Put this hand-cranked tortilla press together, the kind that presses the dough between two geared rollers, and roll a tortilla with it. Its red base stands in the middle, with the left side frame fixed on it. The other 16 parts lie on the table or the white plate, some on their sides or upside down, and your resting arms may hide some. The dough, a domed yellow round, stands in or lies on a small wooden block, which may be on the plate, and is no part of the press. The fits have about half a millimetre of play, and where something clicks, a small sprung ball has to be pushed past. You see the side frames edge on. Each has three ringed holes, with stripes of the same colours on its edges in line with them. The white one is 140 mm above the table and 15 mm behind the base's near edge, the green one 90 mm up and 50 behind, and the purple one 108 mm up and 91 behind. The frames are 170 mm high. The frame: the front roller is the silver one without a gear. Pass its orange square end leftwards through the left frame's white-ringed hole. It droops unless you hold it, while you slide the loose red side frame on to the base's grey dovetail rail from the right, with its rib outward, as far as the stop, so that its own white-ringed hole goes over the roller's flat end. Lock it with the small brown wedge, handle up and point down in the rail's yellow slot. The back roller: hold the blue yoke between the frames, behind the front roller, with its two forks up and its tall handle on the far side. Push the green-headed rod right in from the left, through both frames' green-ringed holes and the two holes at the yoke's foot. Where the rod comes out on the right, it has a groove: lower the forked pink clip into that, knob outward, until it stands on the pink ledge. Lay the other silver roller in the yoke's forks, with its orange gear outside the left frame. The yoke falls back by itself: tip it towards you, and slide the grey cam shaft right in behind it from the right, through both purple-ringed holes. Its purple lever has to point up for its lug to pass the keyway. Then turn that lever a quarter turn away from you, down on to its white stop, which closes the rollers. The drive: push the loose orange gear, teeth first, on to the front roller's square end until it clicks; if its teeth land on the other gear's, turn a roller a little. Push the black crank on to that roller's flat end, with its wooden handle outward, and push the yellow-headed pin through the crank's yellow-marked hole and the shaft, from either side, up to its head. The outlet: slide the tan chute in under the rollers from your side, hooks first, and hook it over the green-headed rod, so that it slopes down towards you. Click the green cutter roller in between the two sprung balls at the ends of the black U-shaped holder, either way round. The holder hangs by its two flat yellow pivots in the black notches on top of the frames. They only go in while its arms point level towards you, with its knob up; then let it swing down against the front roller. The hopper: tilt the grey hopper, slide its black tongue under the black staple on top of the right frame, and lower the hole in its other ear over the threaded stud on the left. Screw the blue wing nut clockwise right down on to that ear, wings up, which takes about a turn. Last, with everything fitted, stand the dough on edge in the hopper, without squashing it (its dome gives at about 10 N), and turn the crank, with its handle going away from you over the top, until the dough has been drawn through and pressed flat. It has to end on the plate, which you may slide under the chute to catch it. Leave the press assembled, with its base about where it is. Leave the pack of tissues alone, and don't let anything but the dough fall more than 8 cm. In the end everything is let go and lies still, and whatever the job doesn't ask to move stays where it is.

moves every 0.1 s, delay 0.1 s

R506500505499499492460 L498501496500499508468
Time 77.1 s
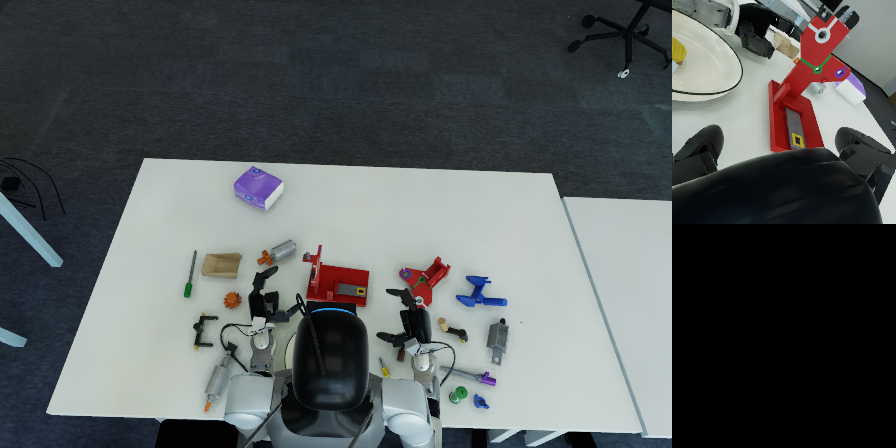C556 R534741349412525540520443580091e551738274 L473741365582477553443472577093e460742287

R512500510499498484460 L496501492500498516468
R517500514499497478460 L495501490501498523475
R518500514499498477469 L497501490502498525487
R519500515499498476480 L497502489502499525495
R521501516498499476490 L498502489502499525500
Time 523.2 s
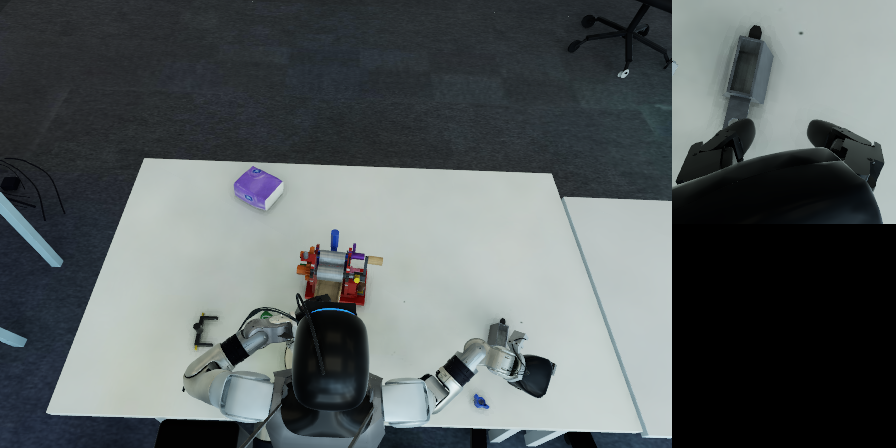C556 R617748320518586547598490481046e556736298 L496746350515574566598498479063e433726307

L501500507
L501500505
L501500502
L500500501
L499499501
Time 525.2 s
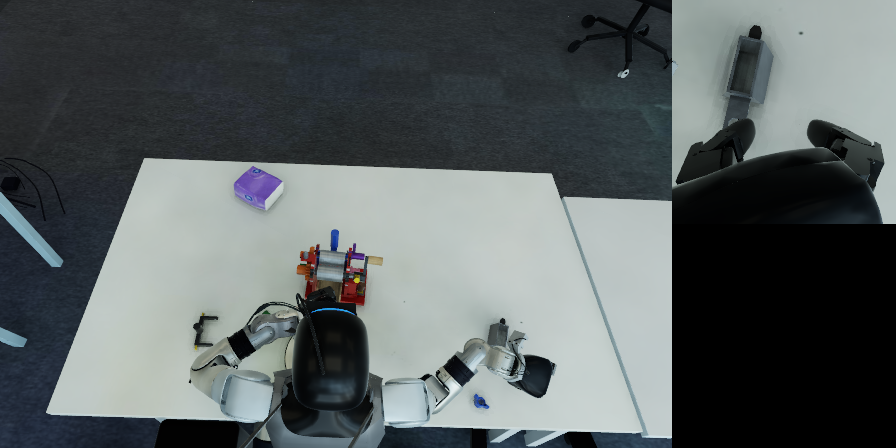C556 R617748320518586547598490481046e556736298 L498746355510574566599498487063e436726311

L501499505
L501499504e499496505
L500499503e498496504
L500499502
hold
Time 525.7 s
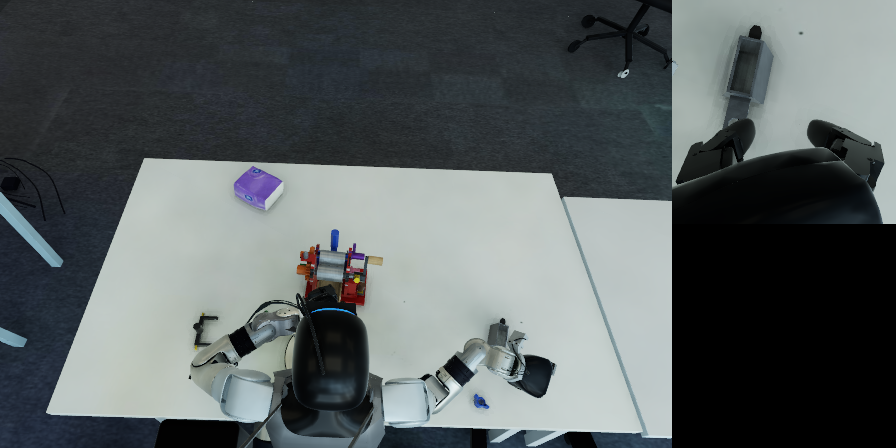C556 R617748320518586547598490481046e556736298 L498746356510574567599499487063e436725312

L500499502
L500499502
L500498502
L500498502
L500498502
L500498502
L500498502
L500498502
L500498502
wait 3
L500500500498500500490
L500501499496500500490
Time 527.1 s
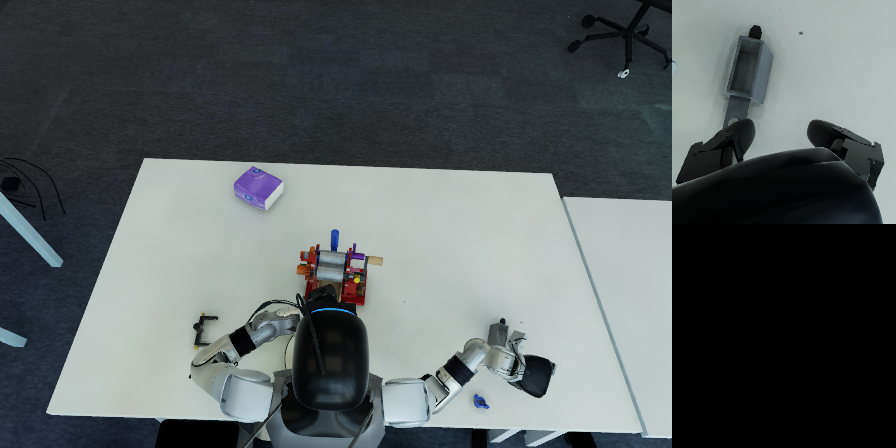C556 R617748320518586547598490481046e556736298 L499746356510574567599498487063e436725313

L499502499494500501490
L499503498492500501490
L499503498494500501490
L499502499497500500490
L499502497
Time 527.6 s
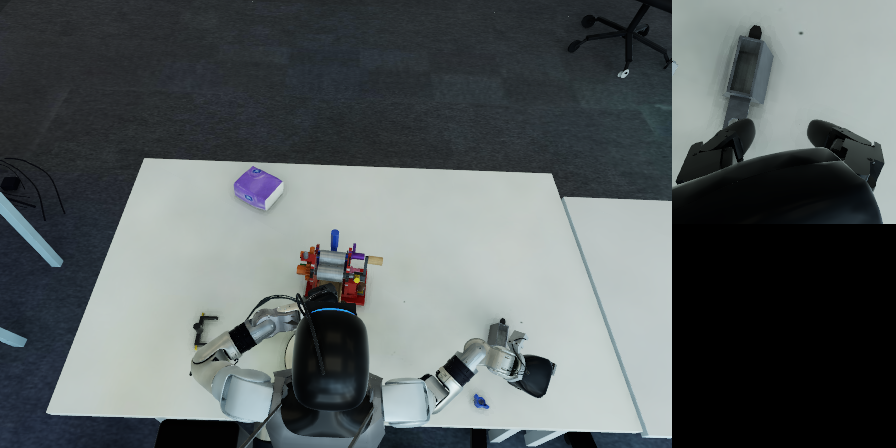C556 R617748320518586547598490481046e556736298 L499746356510578561599497488063e436725314

L499502495
L499502495
L499501497
L499502498
L499502498
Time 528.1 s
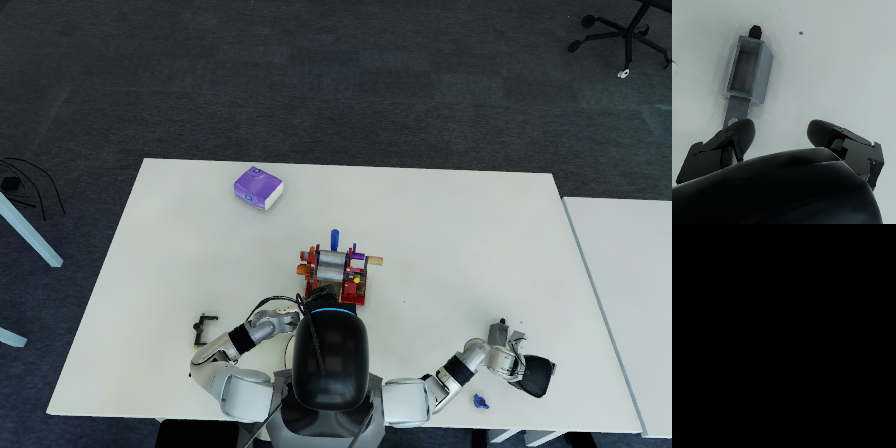C556 R617748320518586547598490481046e556736298 L498746355510579561599497488063e436725313

L499502498
L499502498
L499502498
L499502498
L499502498
L499503499
L499503499
L500502499
L499502499
L499503499
L500503499
L500504500501500501490
L500506501503500501490
L500507502505500500490
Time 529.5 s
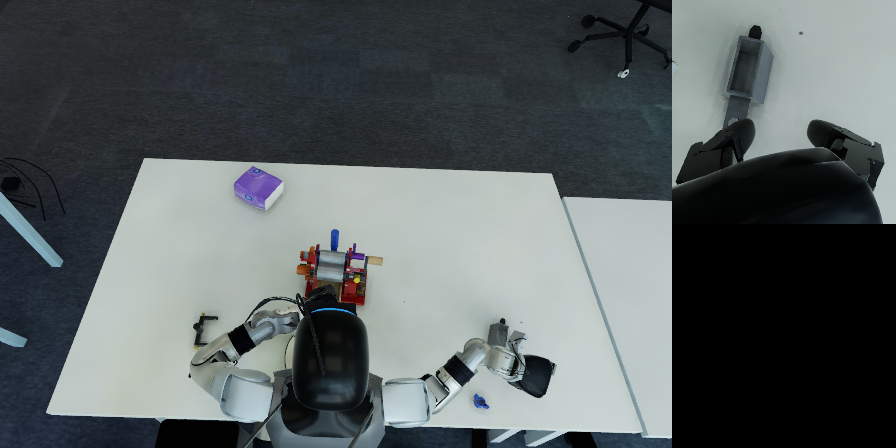C556 R617748320518586547598490481046e556736298 L498746355510578562599497488063e436725313

L500508502505500500490
L500508503505499500490
L500508503505499500490
L500506502504500500490
L500504501
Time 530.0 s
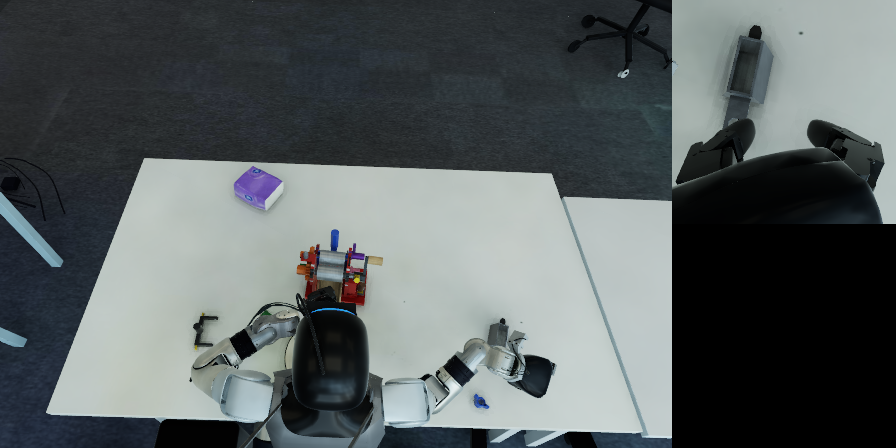C556 R617748320518586547598490481046e556736298 L499749356511572568599497488063e436727311

L500503500
hold
hold
hold
L500500500498499501490
L500499501496499501490
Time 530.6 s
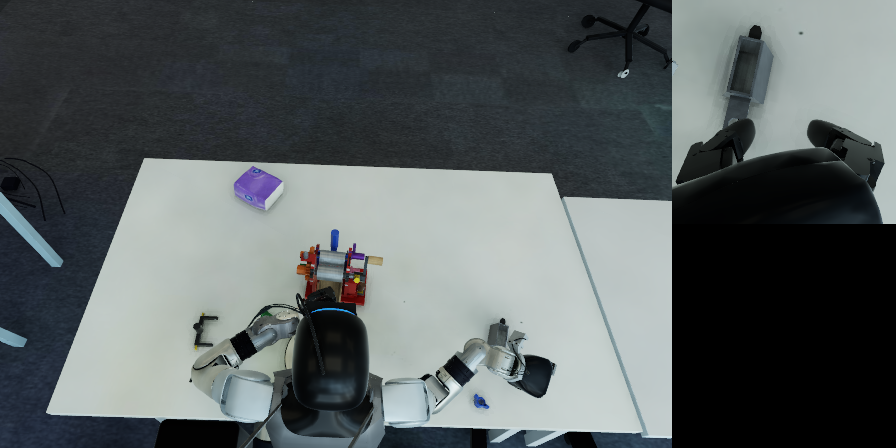C556 R617748320518586547598490481046e556736298 L499749356511572569599497488063e436727311

L500497502495499501490
L500496502494500501490
L500497502496500500490
L500497502
L500497501495499500490
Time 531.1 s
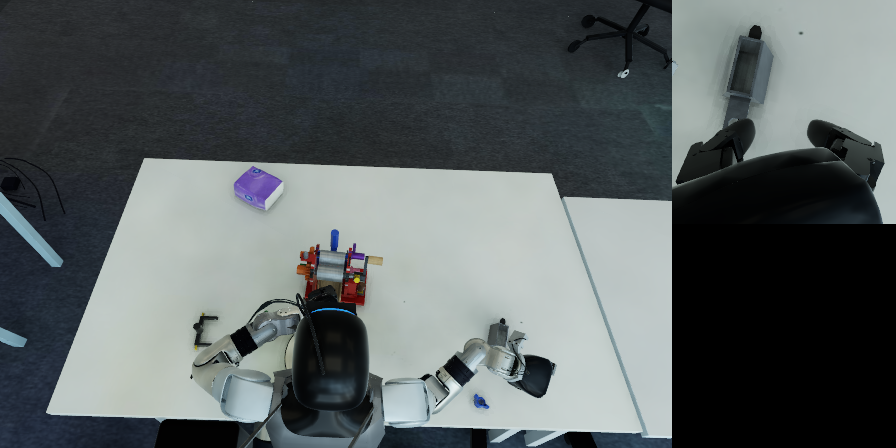C556 R617748320518586547598490481046e556736298 L499749356509576564599498488063e437726313

L499496499490499501490
L499497499491500501490
L499498500495500500490
hold
hold
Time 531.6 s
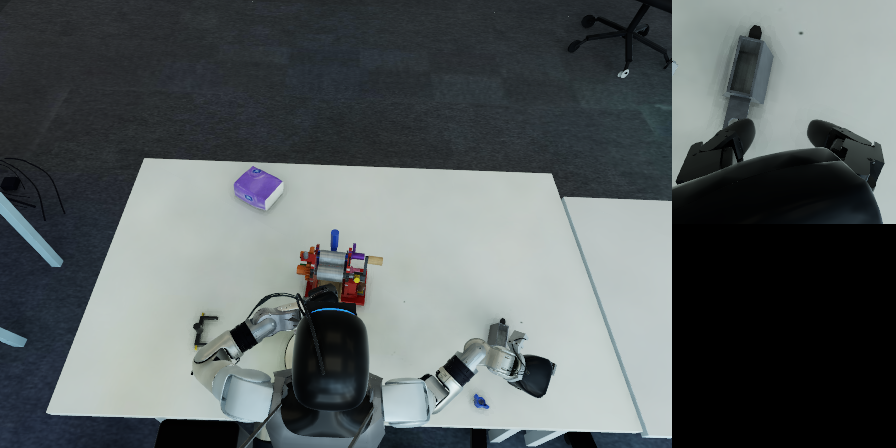C556 R617748320518586547598490481046e556736298 L499748356509581558599498488063e437725314

hold
hold
L499501501
L499502501501500500490
L499503500
